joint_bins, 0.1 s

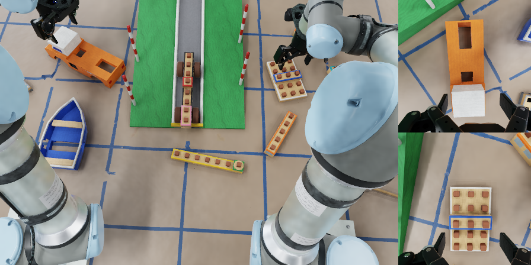R joints 82 -70 102 -123 -91 -24, 592 -329 91, 0 0 -100, 26 -97 0, 87. L joints -76 -110 -92 -66 91 133, 628 396 153, 1 1 -100, -87 49 0, 87. Camera -4 -44 900, 39 1 -92, 5 -100 1

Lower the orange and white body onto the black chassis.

128 128 128 128 128 128 254 128 127 129 128 128 128 255
